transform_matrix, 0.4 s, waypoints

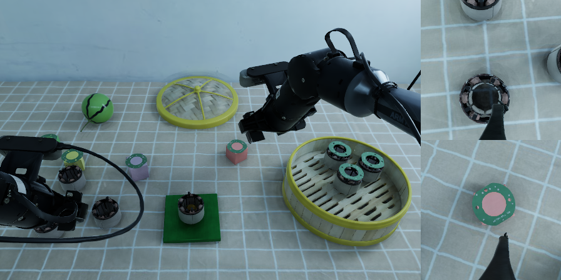R 501 -93 99, 45 17 -87, 36 -93 1, 59. L 319 254 87, 48 -5 -88, -11 -99 0, 63. Camera 11 20 514, 75 -1 -67, -1 -100 1
right matrix: 0.814 0.361 0.455 0.501 0.319 -0.933 0.169 -0.093 0.485 0.008 -0.875 0.099; gripper: 0.059
left matrix: 0.871 -0.114 0.478 0.319 -0.101 -0.993 -0.053 0.254 0.481 -0.002 -0.877 0.087; gripper: 0.063

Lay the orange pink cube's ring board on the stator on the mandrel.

right matrix: 0.769 0.485 0.415 0.508 0.427 -0.874 0.231 -0.062 0.475 0.000 -0.880 0.087; gripper: 0.060
left matrix: 0.876 -0.034 0.480 0.310 -0.029 -0.999 -0.016 0.288 0.481 0.000 -0.877 0.084; gripper: 0.064
